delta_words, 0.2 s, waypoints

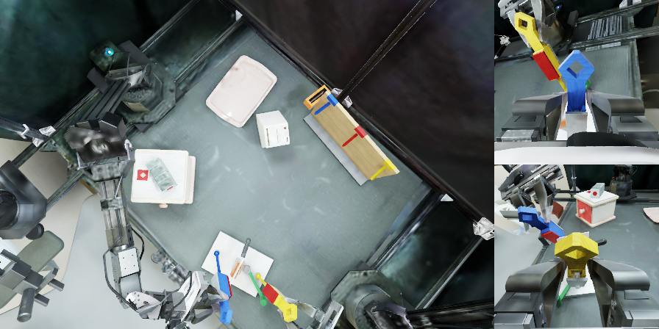R 93 695 -238, -80 33 50, 55 6 84, 22. L -60 710 -233, 79 55 -26, -51 37 -77, 22. Camera 885, 0 99 14, 100 0 0

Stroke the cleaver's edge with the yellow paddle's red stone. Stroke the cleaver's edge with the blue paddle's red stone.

R right 0 tipaway 0 close 22 L left 21 up 17 away 19 tipnear 7 cw 1 tipright 5 close 21
